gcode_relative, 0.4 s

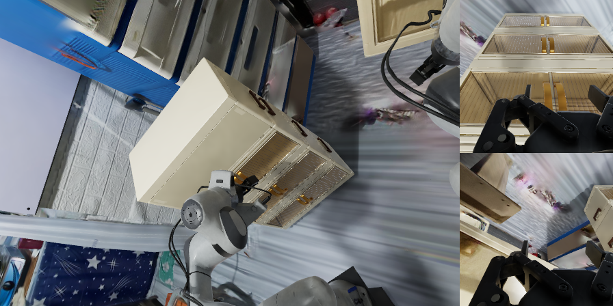R 245 -356 687, 47 2 -88, 0 100 2, 88. L 382 258 635, 46 1 -89, 0 100 0, 88. Camera -139 -144 1373, 64 36 -67, -35 -64 -68

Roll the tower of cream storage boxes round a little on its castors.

T2 G91 G1 X19.2 Y0.2 Z-12.9
